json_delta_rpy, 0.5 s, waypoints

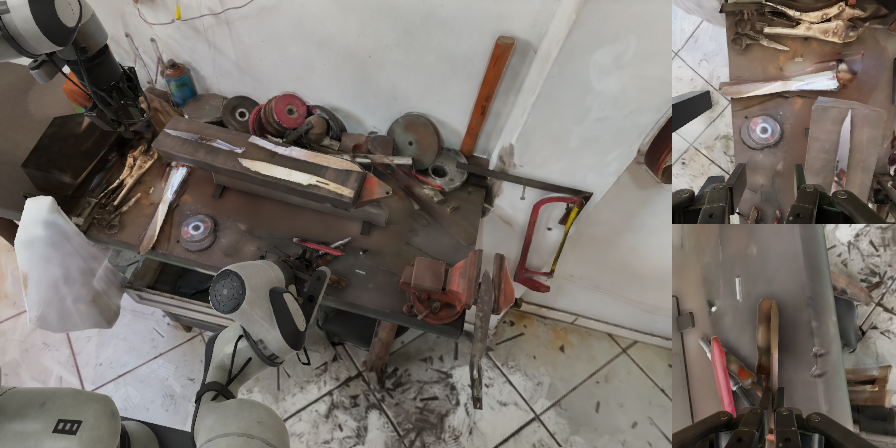R 445 99 24, 54 -20 -82, -79 21 -57, 6. L 566 478 302, -1 -13 -99, 100 -5 0, 44. Camera 0 -55 957, 53 11 -84, 20 -98 0

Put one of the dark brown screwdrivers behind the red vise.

{"right": {"position": {"x": 8.5, "y": -35.2, "z": 86.4}, "rotation": {"roll": -5.1, "pitch": 7.8, "yaw": 12.2}, "grip": 0.00}, "left": {"position": {"x": 0.2, "y": 0.2, "z": -0.2}}}
